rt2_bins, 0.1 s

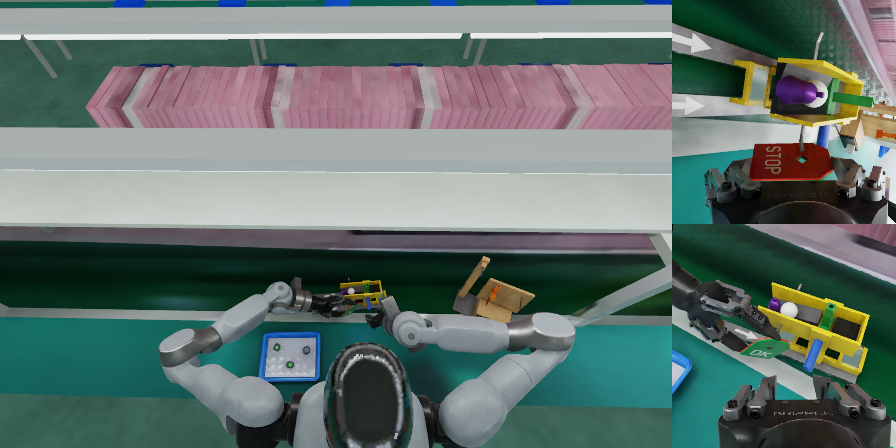R 369 -61 181, 47 28 -84, 50 -86 0, 38. L 415 15 97, 7 -85 -52, 21 -50 84, 82. Camera -81 37 1383, 57 3 -82, 2 -100 -2

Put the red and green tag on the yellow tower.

0 128 128 128 128 128 128 159 129 129 128 128 128 128 63
